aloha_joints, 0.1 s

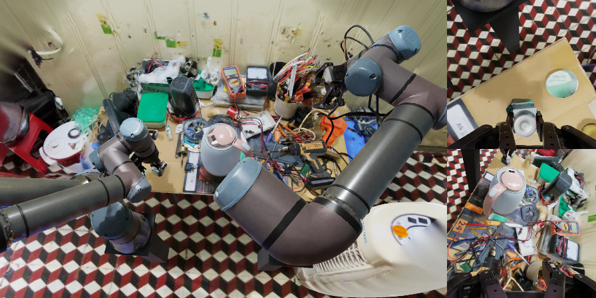R joints 50 -110 101 -77 -65 30, 407 -324 394, 23 36 -91, 90 27 33, 63. L joints 46 -120 154 -127 -89 -14, 262 242 74, 7 -3 -100, 50 87 1, 35. Camera -194 -46 1069, 49 2 -87, 6 -100 2
[0.794, -2.094, 2.680, -2.215, -1.550, -0.240, 0.40, 0.875, -1.926, 1.771, -1.351, -1.130, 0.531, 0.72]

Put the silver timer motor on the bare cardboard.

[0.794, -2.078, 2.689, -2.241, -1.550, -0.241, 0.00, 0.875, -1.926, 1.771, -1.351, -1.130, 0.531, 0.72]
